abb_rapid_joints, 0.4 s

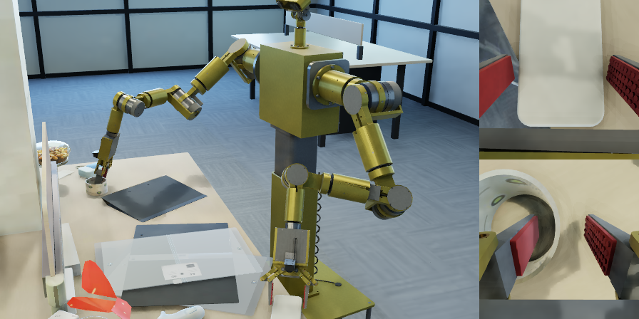R joints -39 89 -136 54 18 -88 -109, 672 -371 31, 25 -18 -95, -58 -81 0, 44. L joints -92 -52 109 -116 -7 96 -79, 458 668 11, 31 40 -86, 80 -60 1, 82. Torso joints 173. Base. Camera 1150 1708 872, -44 -83 -34, -88 47 0
T_ROB_R: MoveAbsJ [-38.8,88.9,-136.4,54.3,18.3,-87.7,-109.5], vmax, fine, tool0;
T_ROB_R: g_MoveTo 43.9;
T_ROB_L: MoveAbsJ [-91.8,-52.0,109.3,-116.4,-6.8,96.3,-79.4], vmax, fine, tool0;
T_ROB_L: g_MoveTo 81.7;
Set_torso [173.3];
Set_base [0.0,0.0,0.0];

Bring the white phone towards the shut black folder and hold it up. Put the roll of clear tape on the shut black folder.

T_ROB_R: MoveAbsJ [-38.8,88.9,-136.4,54.4,18.2,-87.6,-109.3], vmax, fine, tool0;
T_ROB_R: g_MoveTo 0.0;
T_ROB_L: MoveAbsJ [-92.1,-52.1,109.5,-116.1,-7.1,96.5,-79.3], vmax, fine, tool0;
T_ROB_L: g_MoveTo 59.4;
